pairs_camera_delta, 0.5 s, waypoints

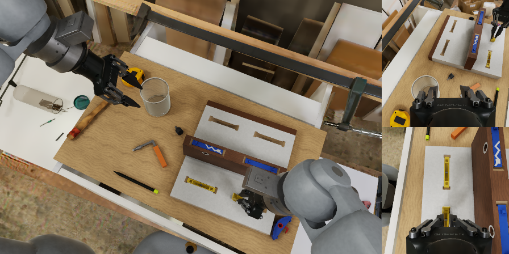R 124 182 717, -25 27 93, 35 -87 34, 11. L -124 -73 663, 53 34 78, -4 93 -37, 47. Camera 1161, 0 -37 -93

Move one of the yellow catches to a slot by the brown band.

R: position x=-2 y=-5 z=-12 rotation rx=+7.3 ry=-19.3 rz=+7.8 grip=-11 | L: position x=+0 y=+0 z=+0 grip=+1
